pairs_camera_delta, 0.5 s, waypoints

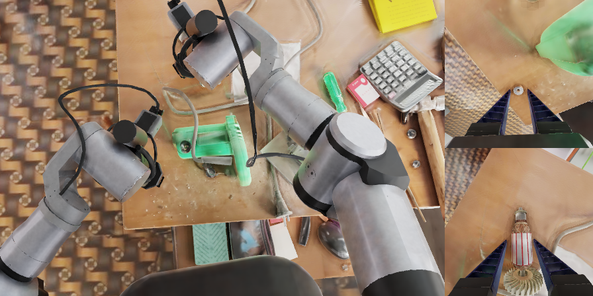R -54 -198 1035, -25 -19 95, 82 -56 10, 59. L -168 46 1003, 5 6 100, 91 42 -7, 39. Camera 1012, 0 -17 -99

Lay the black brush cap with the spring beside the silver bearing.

R: position x=+3 y=-2 z=-11 rotation rx=+0.0 ry=+0.6 rz=+0.0 grip=+1 | L: position x=+2 y=-1 z=-17 rotation rx=+0.1 ry=+0.2 rz=+0.1 grip=+1
